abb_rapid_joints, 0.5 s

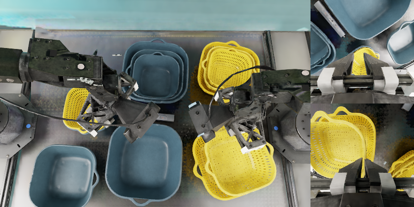R joints -3 -10 31 13 74 -24, -25 -196 158, -21 -6 -98, 93 30 -22, 2. L joints 4 2 13 -6 75 42, 6 104 173, -11 -2 -99, -80 60 8, 22. Camera -129 12 716, 29 -2 -96, 2 -100 3
T_ROB_R: MoveAbsJ [-2.6,-10.4,30.8,12.5,74.1,-24.4], vmax, fine, tool0;
T_ROB_R: g_MoveTo 2.0;
T_ROB_L: MoveAbsJ [3.7,2.1,12.7,-6.3,74.6,42.4], vmax, fine, tool0;
T_ROB_L: g_MoveTo 21.6;

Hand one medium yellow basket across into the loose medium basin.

T_ROB_R: MoveAbsJ [-2.9,-1.5,18.5,12.8,75.6,-10.5], vmax, fine, tool0;
T_ROB_R: g_MoveTo 0.0;
T_ROB_L: MoveAbsJ [-10.5,2.8,6.3,0.3,72.4,19.9], vmax, fine, tool0;
